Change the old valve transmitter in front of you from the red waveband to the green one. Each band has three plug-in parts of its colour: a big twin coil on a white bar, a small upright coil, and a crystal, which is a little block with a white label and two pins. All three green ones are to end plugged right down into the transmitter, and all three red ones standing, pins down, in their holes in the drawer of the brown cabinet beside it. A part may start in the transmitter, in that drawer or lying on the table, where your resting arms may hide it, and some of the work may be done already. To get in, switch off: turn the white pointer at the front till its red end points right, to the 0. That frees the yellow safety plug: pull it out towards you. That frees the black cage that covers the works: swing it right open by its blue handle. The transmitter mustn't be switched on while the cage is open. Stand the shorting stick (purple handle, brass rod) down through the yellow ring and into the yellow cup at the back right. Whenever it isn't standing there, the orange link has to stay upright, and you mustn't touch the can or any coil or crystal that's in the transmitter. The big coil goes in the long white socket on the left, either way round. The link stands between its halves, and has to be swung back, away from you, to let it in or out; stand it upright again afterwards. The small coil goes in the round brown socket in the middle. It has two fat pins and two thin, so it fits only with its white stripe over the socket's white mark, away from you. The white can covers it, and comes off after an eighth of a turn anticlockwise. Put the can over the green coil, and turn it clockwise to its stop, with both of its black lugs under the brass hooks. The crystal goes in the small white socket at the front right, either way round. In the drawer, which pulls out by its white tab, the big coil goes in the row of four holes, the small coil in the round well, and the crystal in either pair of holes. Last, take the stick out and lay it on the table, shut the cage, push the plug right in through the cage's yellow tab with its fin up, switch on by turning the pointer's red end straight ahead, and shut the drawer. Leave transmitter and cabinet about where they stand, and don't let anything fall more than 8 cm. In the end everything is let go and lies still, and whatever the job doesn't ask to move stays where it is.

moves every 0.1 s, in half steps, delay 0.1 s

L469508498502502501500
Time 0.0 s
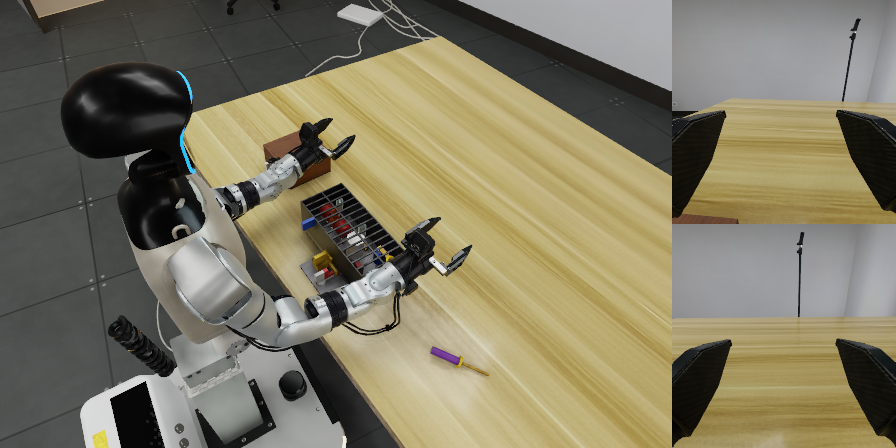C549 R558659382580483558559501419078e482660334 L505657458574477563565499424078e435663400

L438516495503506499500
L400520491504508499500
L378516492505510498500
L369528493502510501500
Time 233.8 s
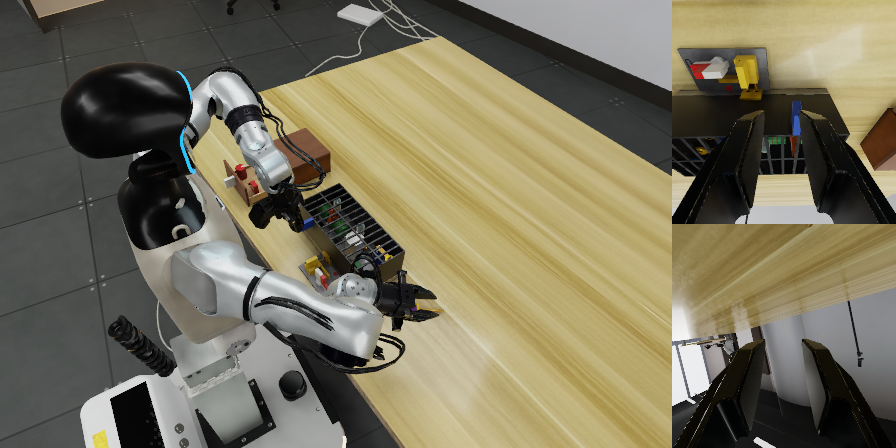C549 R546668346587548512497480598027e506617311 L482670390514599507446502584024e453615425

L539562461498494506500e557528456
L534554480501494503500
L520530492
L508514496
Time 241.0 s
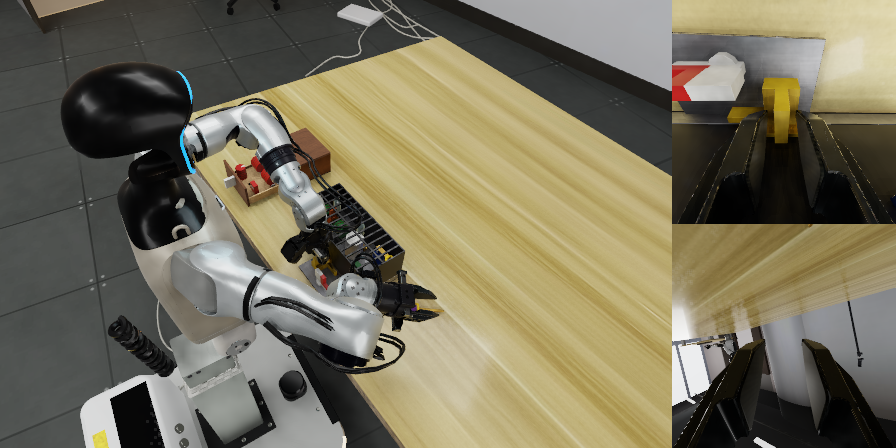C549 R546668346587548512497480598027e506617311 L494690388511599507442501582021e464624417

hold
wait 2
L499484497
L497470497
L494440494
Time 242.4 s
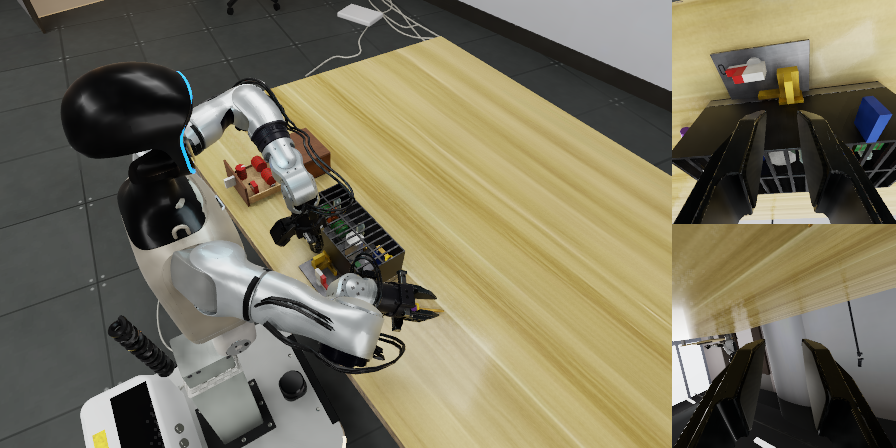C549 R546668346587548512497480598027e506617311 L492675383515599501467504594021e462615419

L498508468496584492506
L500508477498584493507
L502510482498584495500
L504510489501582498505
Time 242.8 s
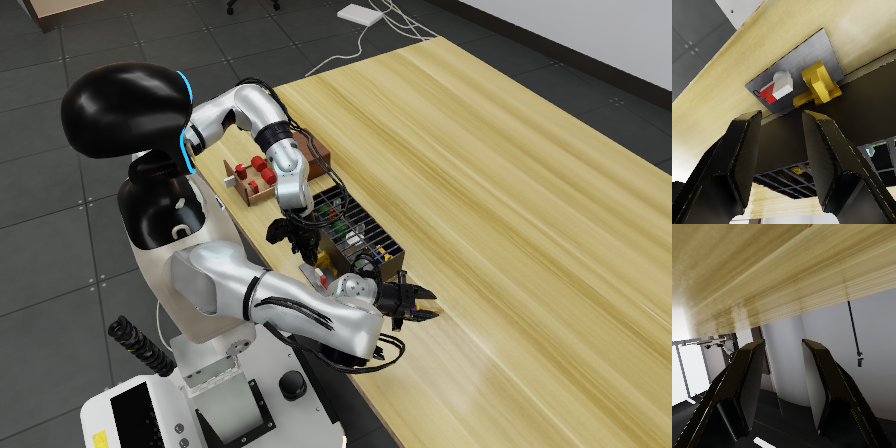C549 R546668346587548512497480598027e506617311 L491677377517598489517508598030e464614417

L506510494504582501500
L510508501511576504500
L513506506514572507500
L514504509520564509500
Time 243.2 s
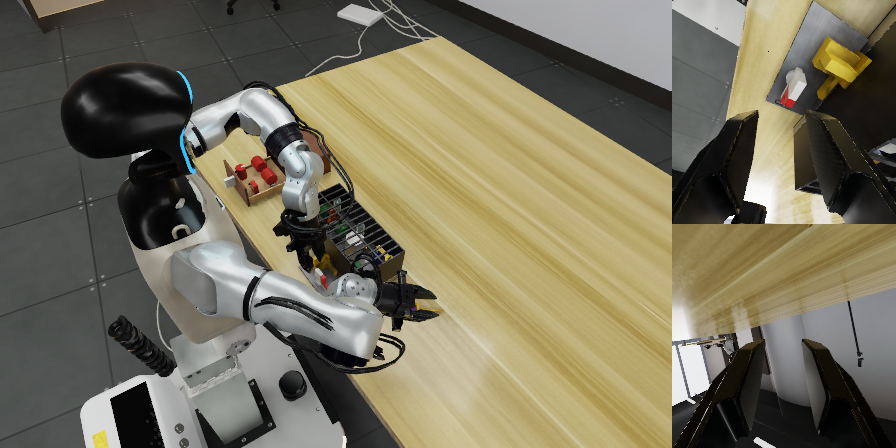C549 R546668346587548512497480598027e506617311 L491679375508599485561507579032e468614412

L514504513525556509500
L514504513523542506500e521500459
L512502515521530505500e516500465
L511500512514514503500
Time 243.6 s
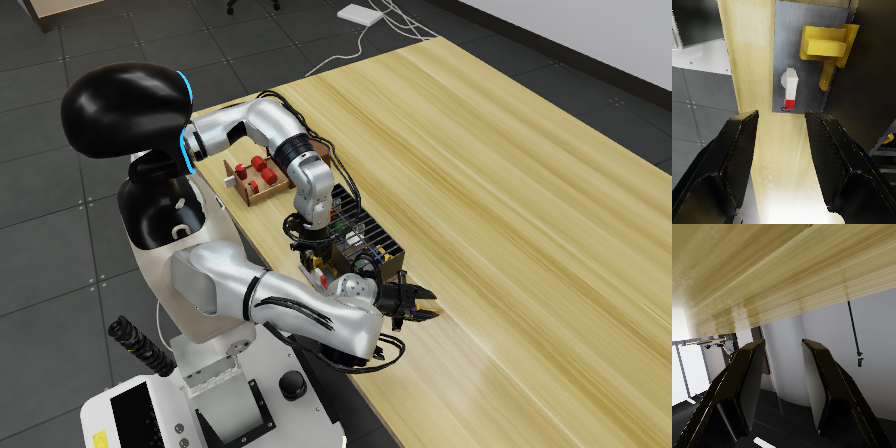C549 R546668346587548512497480598027e506617311 L493680375500600496581502558032e472613405

L507498509506506500500
L506498508
L502498505
L503498503
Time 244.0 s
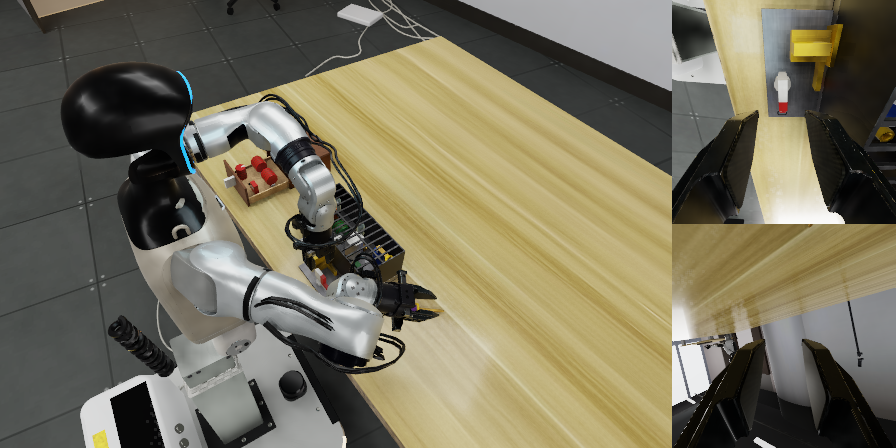C549 R546668346587548512497480598027e506617311 L493680376500600499583501556032e473614403

L503498503
L503498503
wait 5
L499516502500500500492
L501530503500500500492
L500538500500500500492
L502526501
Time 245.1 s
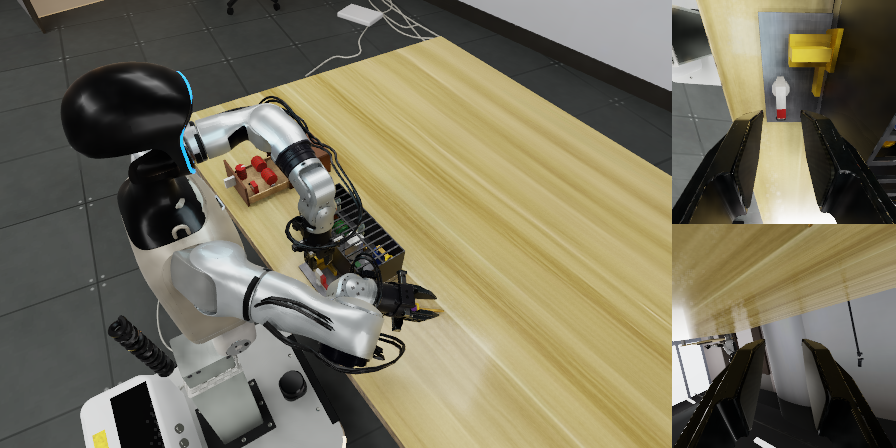C549 R546668346587548512497480598027e506617311 L493683377500600499583501556024e473615403

L502522501
L500520500
L499522497
L499520497
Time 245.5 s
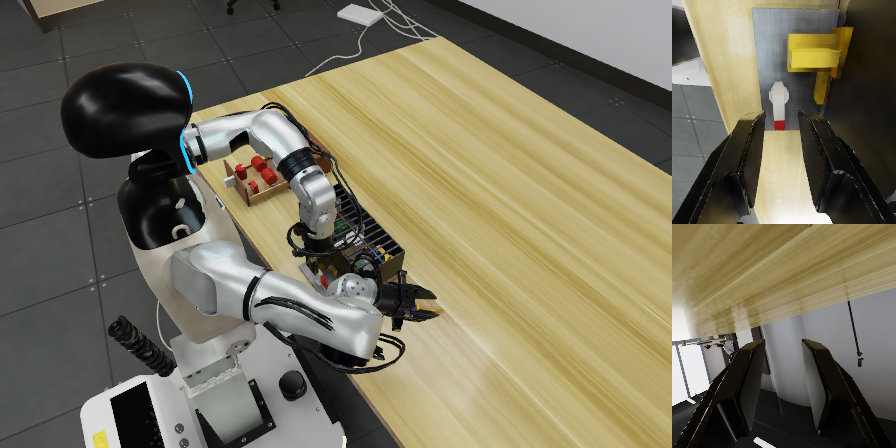C549 R546668346587548512497480598027e506617311 L493687377500600499583501556022e473618402

L501520498
L500520500
L499516497
L499510497499500502492
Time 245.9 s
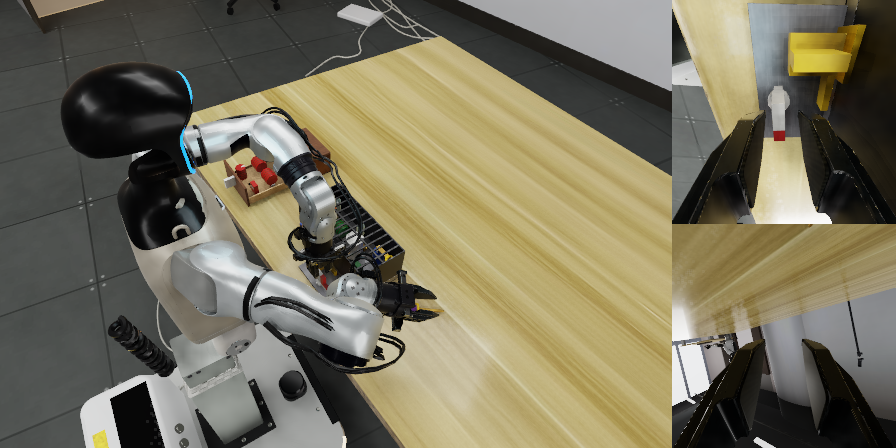C549 R546668346587548512497480598027e506617311 L494689377500600499583500556022e473619402

L499506497499500502492
L498504499499500502488
L498504499500500500490
L498504499500500500492
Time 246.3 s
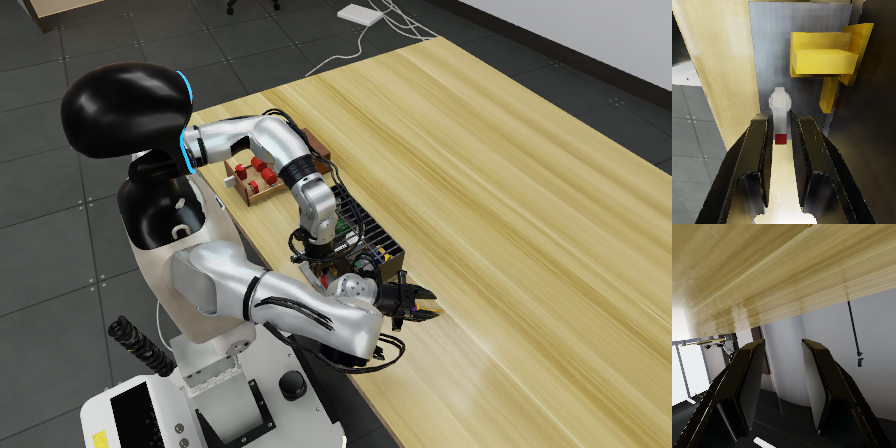C549 R546668346587548512497480598027e506617311 L493690376498600499583502556008e473620402

L500504500501500498493
L500504500500500500495
L500504500500498500495
hold
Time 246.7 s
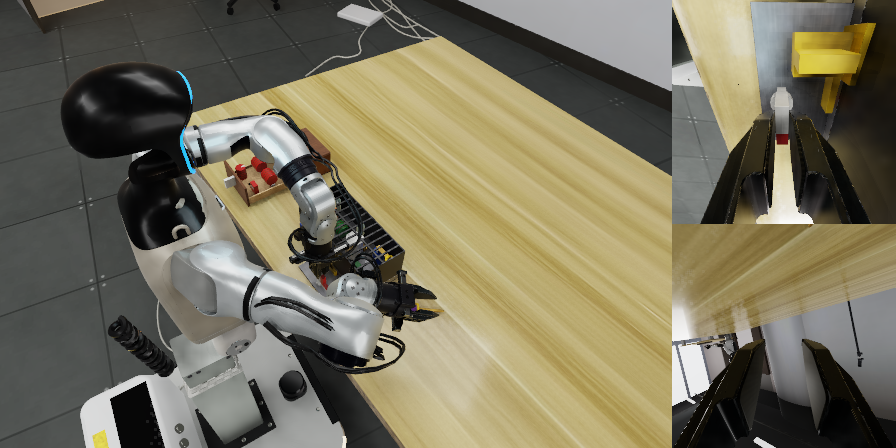C549 R546668346587548512497480598027e506617311 L493690376499600499583502556008e473620402

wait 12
L500502500500488500493
L500500500500476500493
L500500500500466500493
L500500500500462500493
L500500500500458500493
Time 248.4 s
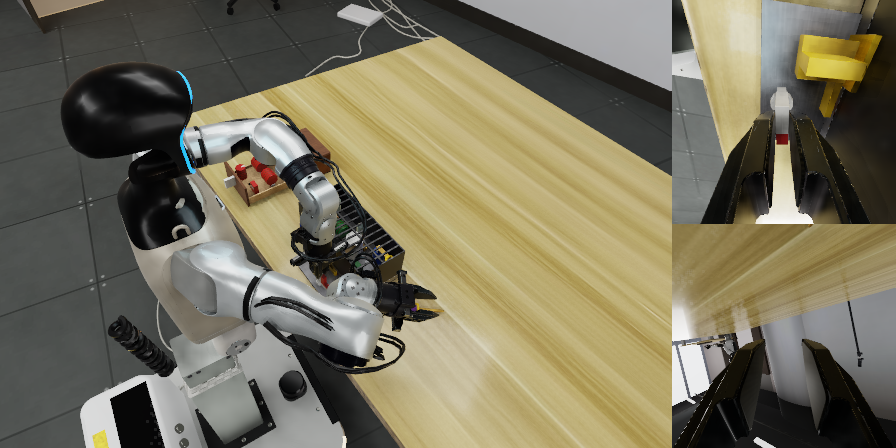C549 R546668346587548512497480598027e506617311 L493690376499600499573501568008e473622402

L500500500498454499493
L502500501498452499493
L502500501498450499493
L502500501500450500493
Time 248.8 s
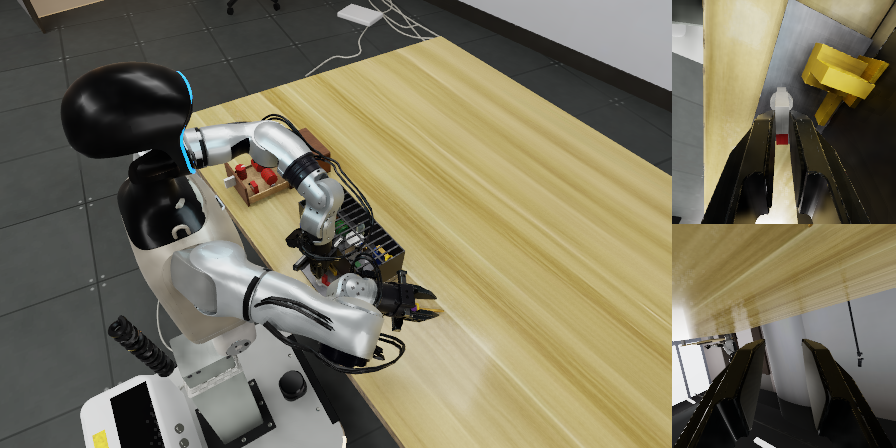C549 R546668346587548512497480598027e506617311 L494690376499600499553501585008e472624404

L502500501500448500493
L502500501500450500493
L502500501498450499493
L502500501498450499493
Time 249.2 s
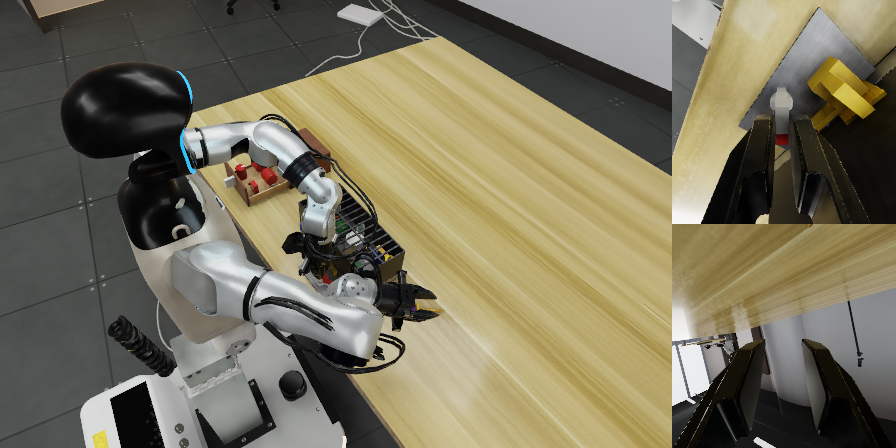C549 R546668346587548512497480598027e506617311 L494690377499600499528501596008e471625406

L502500501498450499493
L502500501500448500493
L504500501500448500493
L504500501500448500493
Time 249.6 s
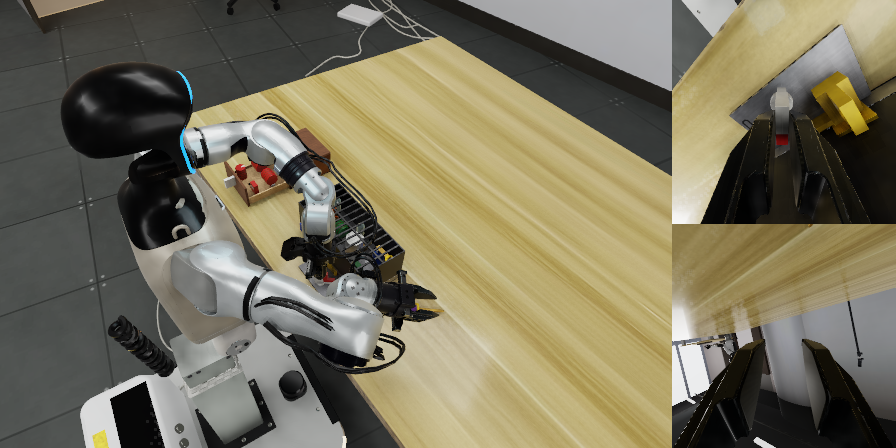C549 R546668346587548512497480598027e506617311 L494690377500600499501501600008e469626408

L504500501498448499493
L502500501498448499493
L502500501498448499493
L502500501498450499493
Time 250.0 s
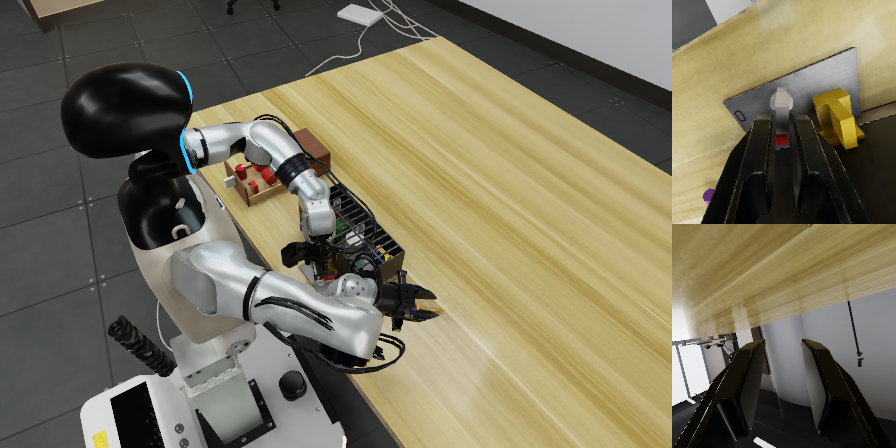C549 R546668346587548512497480598027e506617311 L494690377500600499473501596008e468628410

L502500501498450499493
L502500501498450499493
L502500501500448500493
L502500501500464500493
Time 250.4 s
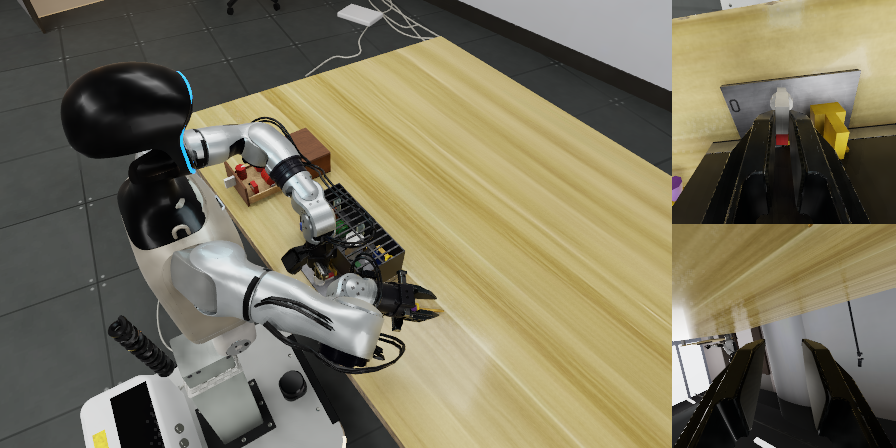C549 R546668346587548512497480598027e506617311 L494690377500600499448501586008e467630411

L504500501500480500493
L502500501499492497493
L502500501499494497493
L502500501498494499514
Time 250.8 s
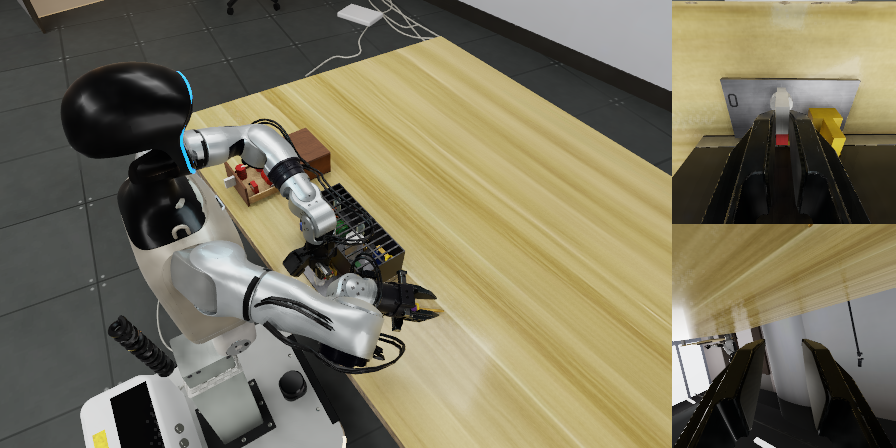C549 R546668346587548512497480598027e506617311 L494690377500600499443501582008e466631411

L504500501500496500514
L502500501498498499512
L499500496
L498498493
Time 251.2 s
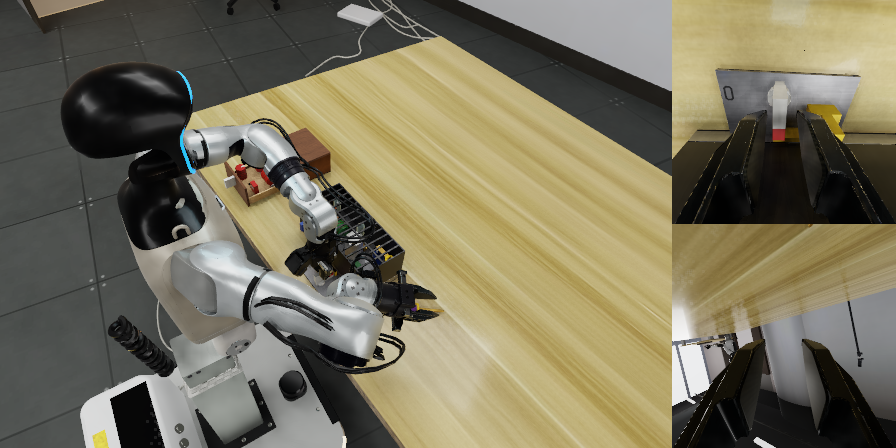C549 R546668346587548512497480598027e506617311 L495690378500600500440500580021e466631412

L498498493
L498498493
L498484493
L498470493
L499452491
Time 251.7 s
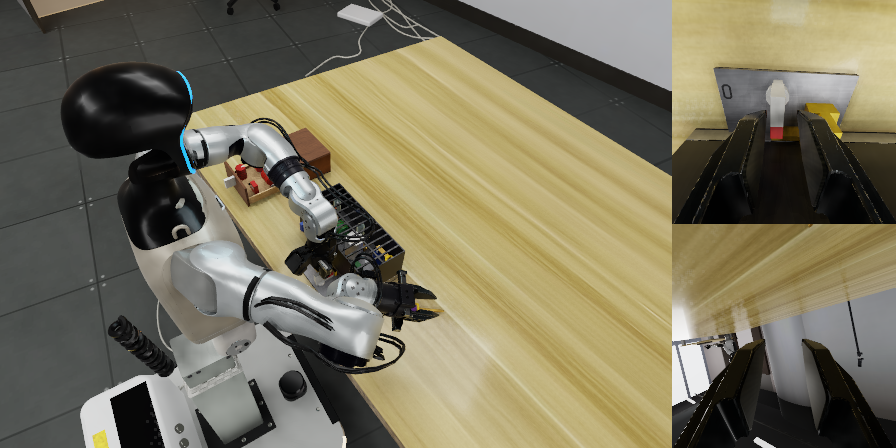C549 R546668346587548512497480598027e506617311 L495688379501600501441500580021e466630412

L498442489
L496446488
L496452488e506456502
L468468506492506499500e483458530
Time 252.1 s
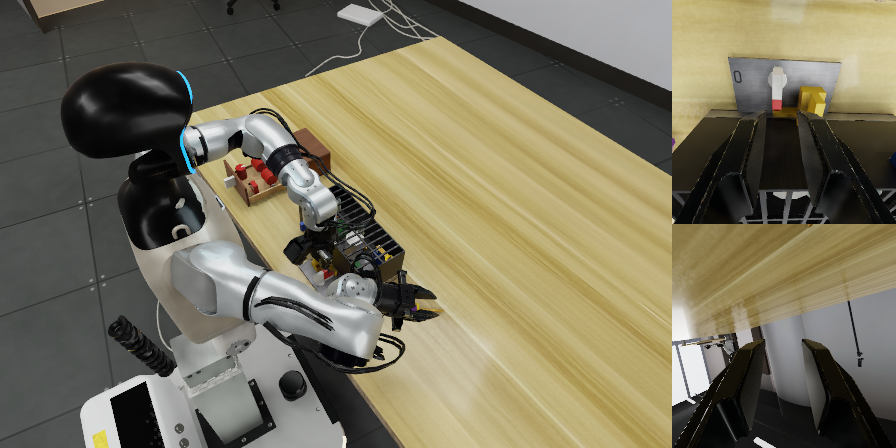C549 R546668346587548512497480598027e506617311 L495680379502600501441500581021e464625416

L436482526488510498500
L401496553487514494500
L392498562488518485500
L406504588501512473500
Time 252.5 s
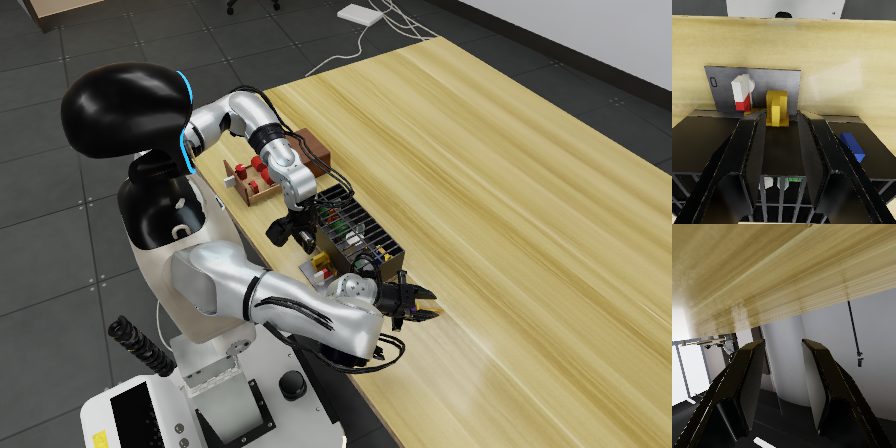C549 R546668346587548512497480598027e506617311 L482677390506600496442507581021e452619425

L420512602510508465500
L447518615523500457507
L464520623531496454507
L473508626540492446508
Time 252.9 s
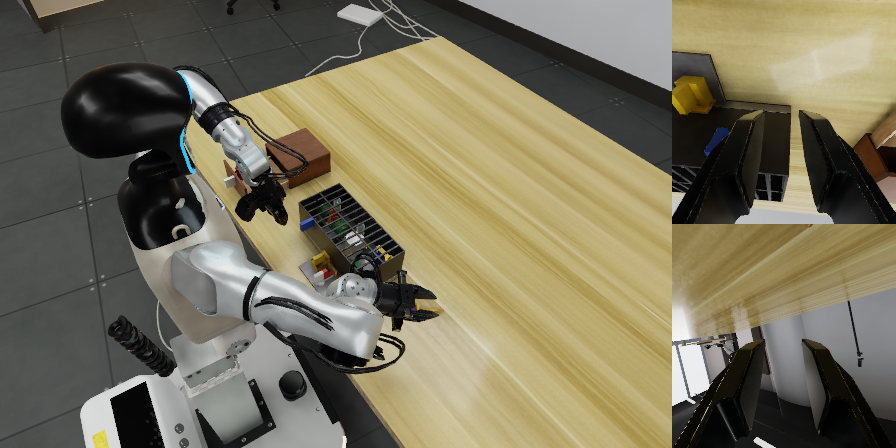C549 R546668346587548512497480598027e506617311 L471680412528596509440510580027e426615431

L473496633547490442505
L455472618548494440505
L439454602547498442500
L407448572538502456500
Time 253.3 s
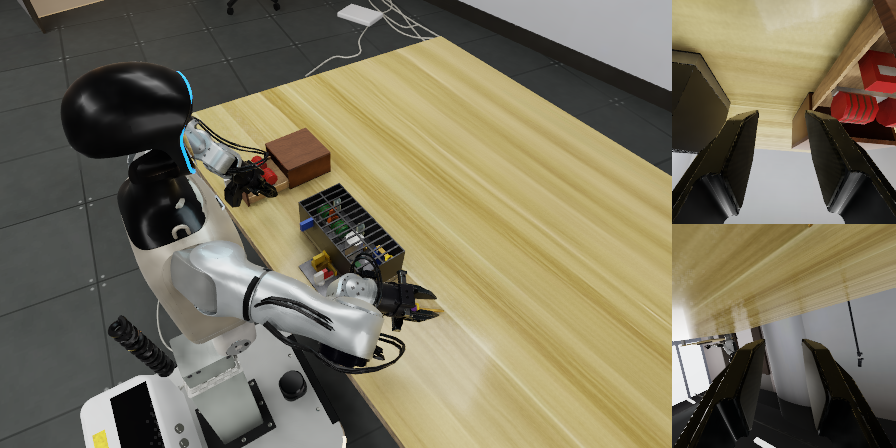C549 R546668346587548512497480598027e506617311 L461677435553576538436507576033e409610427

L390456542529508470500
L376484514515512493500
L374510497504516508500
L397530485496514518500
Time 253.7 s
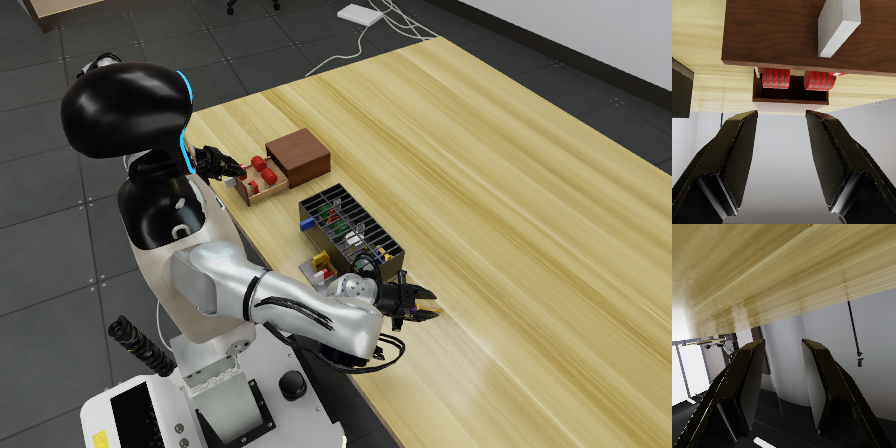C549 R546668346587548512497480598027e506617311 L442673441563564543441504581034e403604421

L417538484493510521500
L451530483493506514500
L466518488494502511500
L478508490495498507500
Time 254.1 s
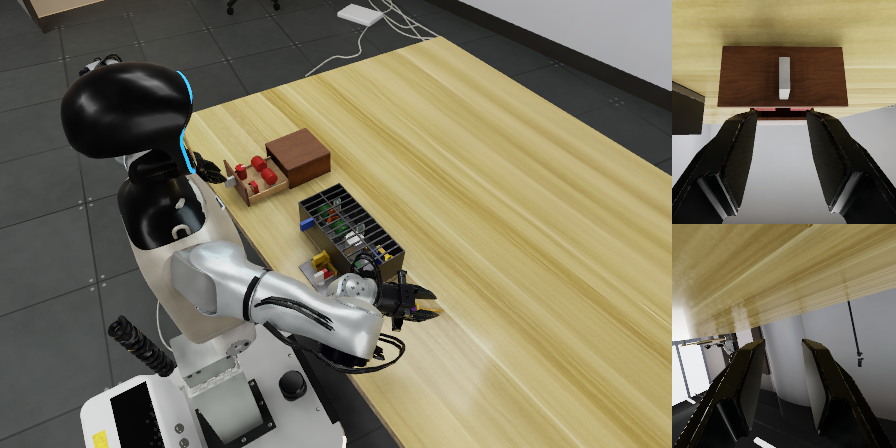C549 R546668346587548512497480598027e506617311 L434677440562568539446501584034e403604421

L482506492495498507500
L482506492495498507500
L482508492496498505500
L482508492496496505500
